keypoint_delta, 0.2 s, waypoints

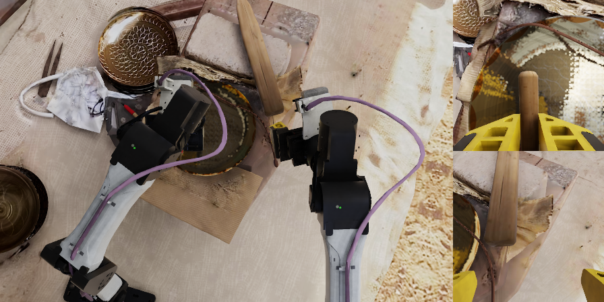R 140 1077 380, -19 65 74, 97 1 24, 79. L -84 1131 399, 10 85 52, 100 -8 -5, 13. Camera 1468, 0 96 29, 100 0 0

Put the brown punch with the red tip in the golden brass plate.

R500501501497500498506500500 L545514510483498508509496506
